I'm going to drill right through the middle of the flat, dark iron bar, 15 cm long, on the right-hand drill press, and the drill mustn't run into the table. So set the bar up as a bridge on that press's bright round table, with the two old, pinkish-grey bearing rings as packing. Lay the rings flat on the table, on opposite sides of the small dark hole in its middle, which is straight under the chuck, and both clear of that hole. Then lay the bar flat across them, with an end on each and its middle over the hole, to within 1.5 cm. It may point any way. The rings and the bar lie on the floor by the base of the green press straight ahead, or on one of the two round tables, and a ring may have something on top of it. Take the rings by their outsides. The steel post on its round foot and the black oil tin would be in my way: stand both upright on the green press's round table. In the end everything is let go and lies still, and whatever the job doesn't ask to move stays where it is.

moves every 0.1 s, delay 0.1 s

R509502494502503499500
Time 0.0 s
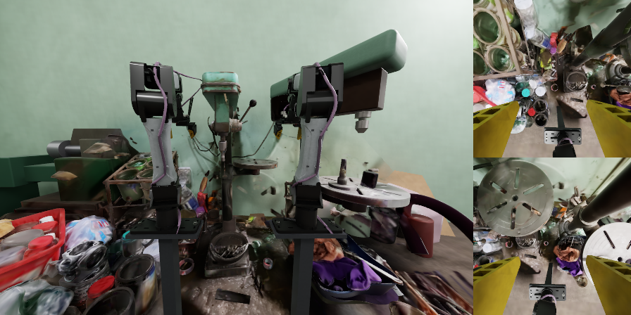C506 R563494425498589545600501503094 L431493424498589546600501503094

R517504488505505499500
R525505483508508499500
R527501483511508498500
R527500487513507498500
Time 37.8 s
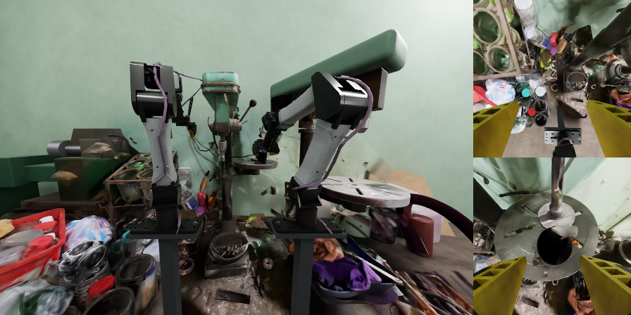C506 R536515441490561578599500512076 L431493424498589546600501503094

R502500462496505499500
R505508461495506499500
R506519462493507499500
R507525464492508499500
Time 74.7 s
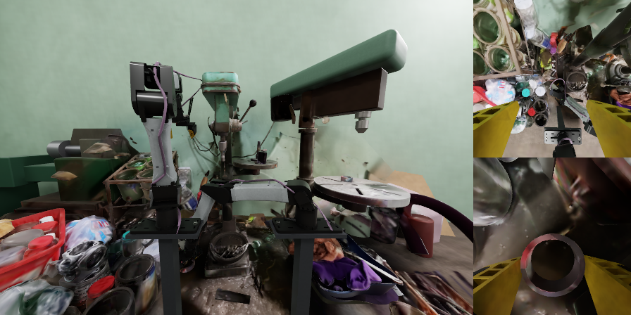C506 R434653411472593524564500576079 L431493424498589546600501503094

R497500503
R499501502
R499501502
R499502502
R500502501
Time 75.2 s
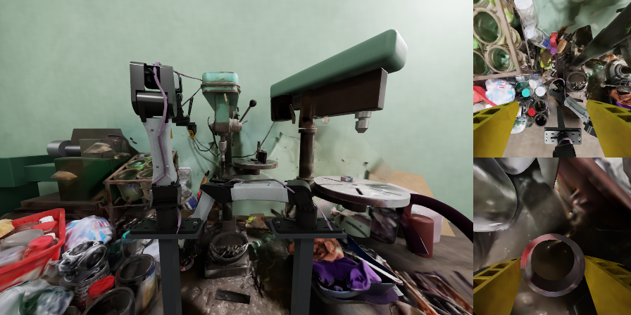C506 R432652412470592525565500576079 L431493424498589546600501503094

R501503501
R504505499
R505505498
R505505499
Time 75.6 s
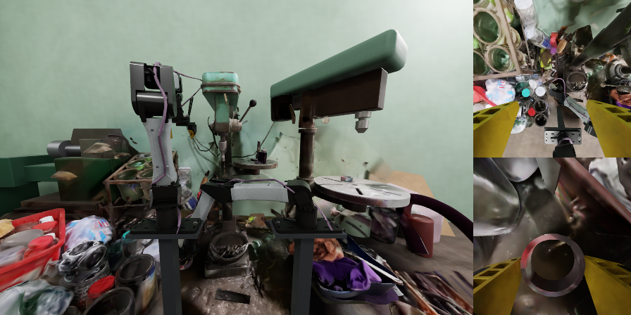C506 R431651412469592526565500576079 L431493424498589546600501503094

R511496499500501499490
R517487499499502498490
R525479500499503498490
R522468504500504499490
R513459509501505503490
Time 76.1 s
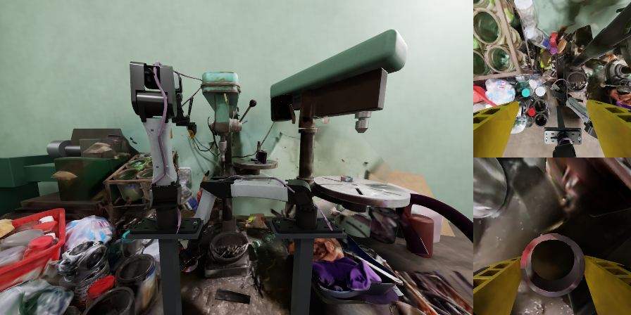C506 R441652410475594524566498576079 L431493424498589546600501503094

R508456511502505505490
R509458509502505505490
R515463506501505504490
R522468503500505502490
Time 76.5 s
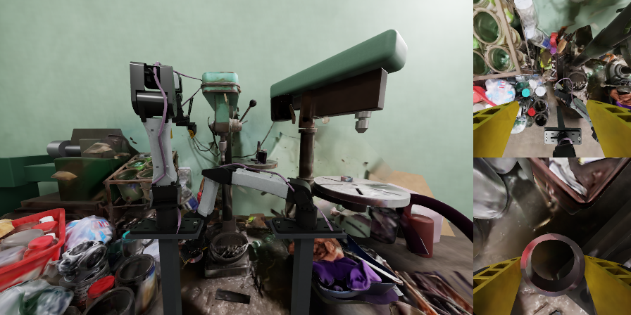C506 R445641413474593526569499573079 L431493424498589546600501503094

R526472501499505501490
R527473501499505500490
R525472502499505501490
R523470502500505501490
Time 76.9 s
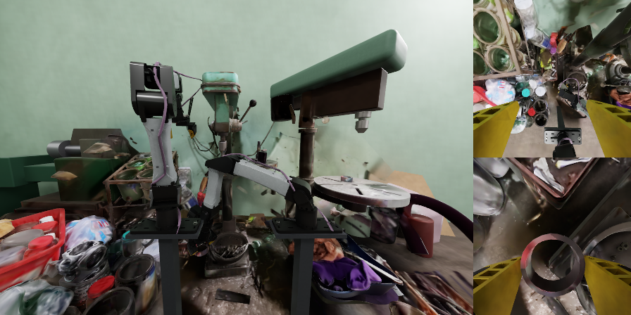C506 R454633413476593526572498570079 L431493424498589546600501503094

R523469501500504502490
R524470500500504502490
R526472500499504501490
R528474499499504500490
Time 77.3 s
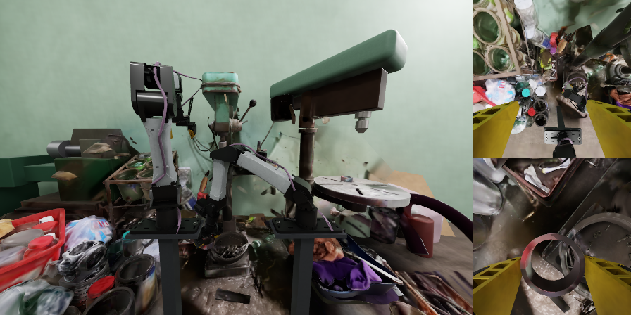C506 R462624414477593528574499567079 L431493424498589546600501503094

R529475498498504500490
R530475496498504500490
R530476495498503500490
R529477495498503500490
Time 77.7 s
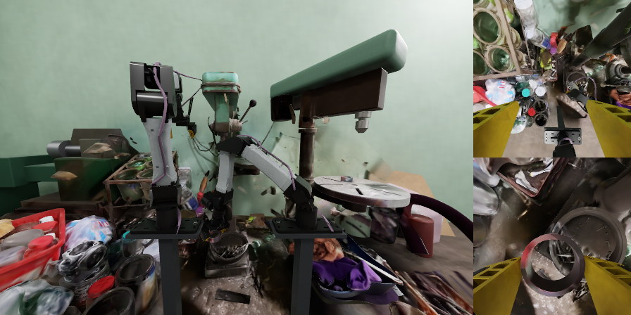C506 R471617415478593529578499563079 L431493424498589546600501503094

R530478494498503500490
R530478493498502500490
R531479491498502500490
R541473490497503500490
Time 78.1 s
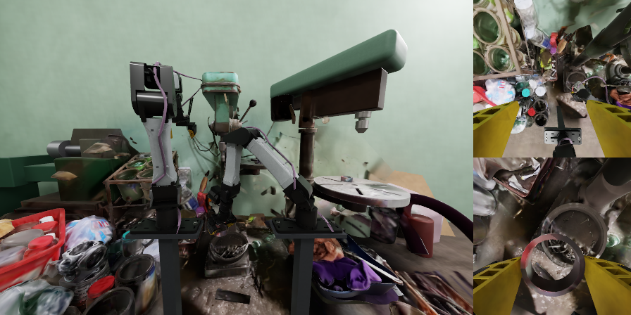C506 R479609416480593530581499559079 L431493424498589546600501503094

R551467488497504500490
R559463487497505499490
R561463486497505499490
R561467482496504498490
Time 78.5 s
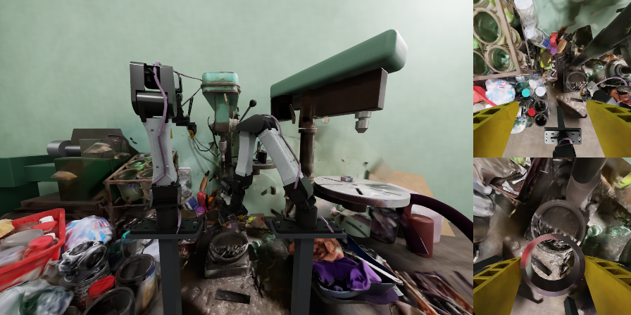C506 R494596416480592533585499553079 L431493424498589546600501503094

R563471477495504498490
R565474474494504497490
R566475472493504497490
R564476471493504497490
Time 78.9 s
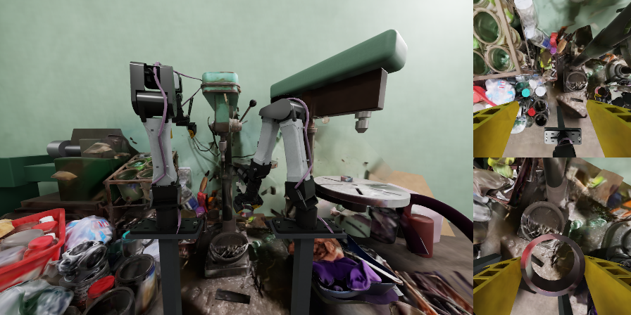C506 R513582415482591537590500544079 L431493424498589546600501503094

R563477470493503497490
R561478468492503498490
R559478466490503498490
R555477465489503498490
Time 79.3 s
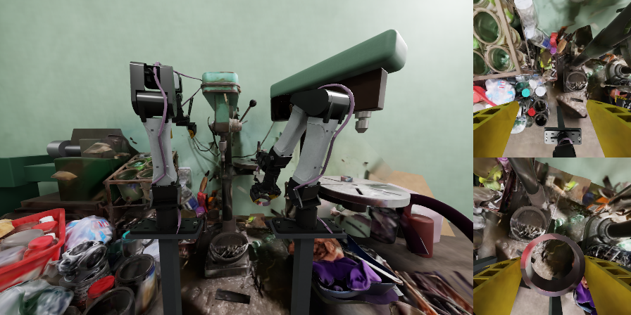C506 R534568415486589544594498533079 L431493424498589546600501503094

R549476464488502500490
R536476469488500501490
R525474478491498503490
R521469483493498504490
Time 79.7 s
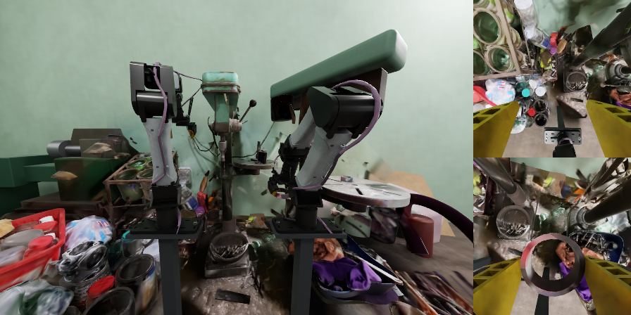C506 R554557410496590544598495520079 L431493424498589546600501503094

R522463485494499506490
R523463487495500506490
R519465489496499506490
R521467488496499507490
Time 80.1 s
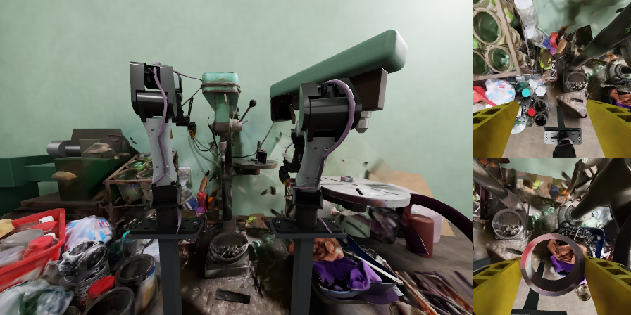C506 R567544408501590544599494512079 L431493424498589546600501503094

R526467487495501508490
R529472488496501508490
R525478490498500508490
R521485491499498509490
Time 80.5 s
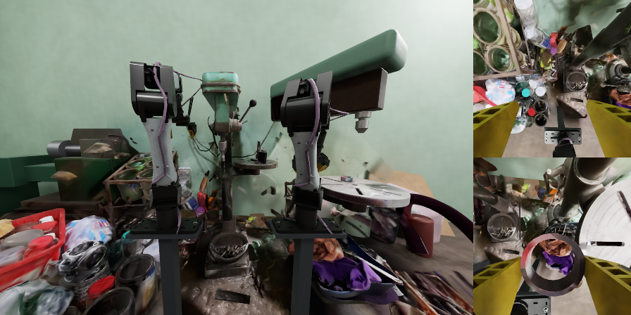C506 R582532406506591542600493502079 L431493424498589546600501503094

R505494494499495510490
R504496497501495510490
R506497498502496509490
R513497499503498510490
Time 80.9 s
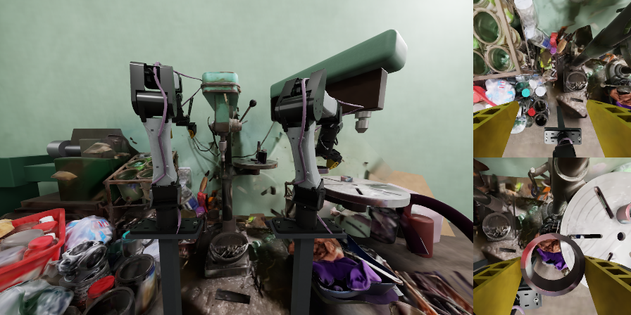C506 R591529402506592540600493499079 L431493424498589546600501503094

R520497499504500508490
R520499500504499508490
R519500501505499508490
R520502502506499508490
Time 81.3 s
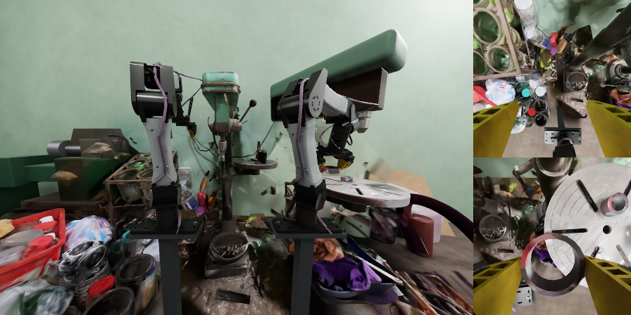C506 R601528399508592539600495494079 L431493424498589546600501503094

R521503503506500507490
R522503504506500507490
R523504505507500506490
R524505505507500506490
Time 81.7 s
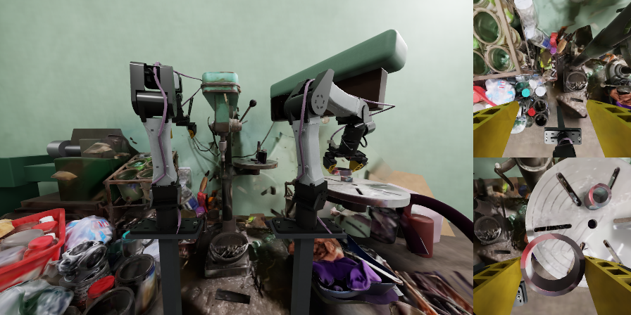C506 R612530397508592538599496489079 L431493424498589546600501503094

R524506505507500506490
R524507505507500506490
R524508505507500506490
R523509505507500506490
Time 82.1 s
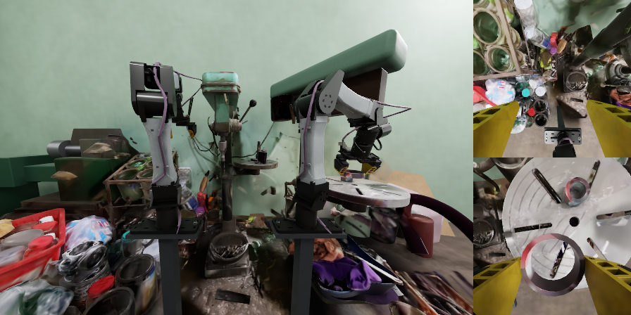C506 R623532395510592538599495484079 L431493424498589546600501503094

R523511505507500506490
R520511506508500506490
R517511506508500506490
R507508508508500506490
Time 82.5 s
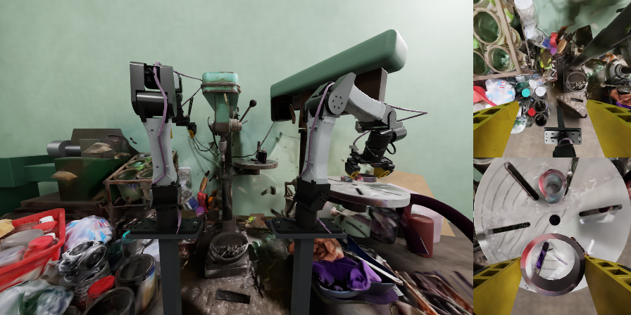C506 R634536393512592537598495480079 L431493424498589546600501503094

R503507512509499506490
R502507515511498506490
R499506516510498506490
R495508513510497506490
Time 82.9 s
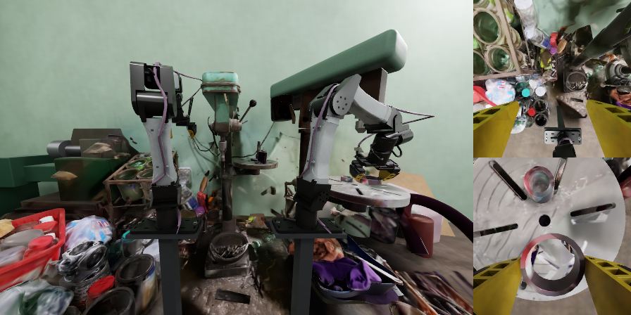C506 R638538392513591539598495479079 L431493424498589546600501503094

R491508511510496506490
R488509510510496507490
R485512508508496508490
R481515506506496509490
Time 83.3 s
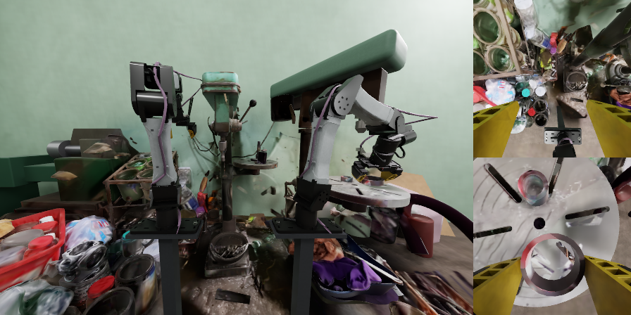C506 R640538393516590541598493479079 L431493424498589546600501503094

R480516505505496510490
R480515504504496510490
R481512505505496509490
R482512506505497510490
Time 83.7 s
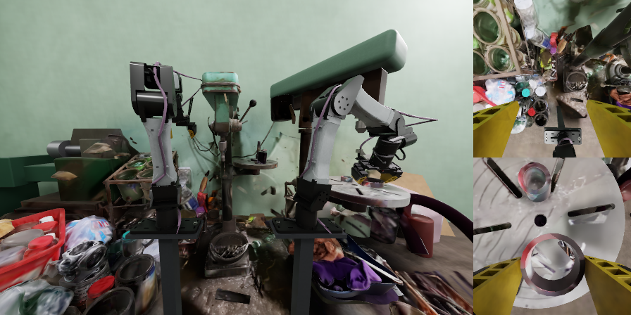C506 R639540392515590541598493481079 L431493424498589546600501503094

R482511506505497510490
R483510507505498510490
R483510507505498510490
R483510507505498510490
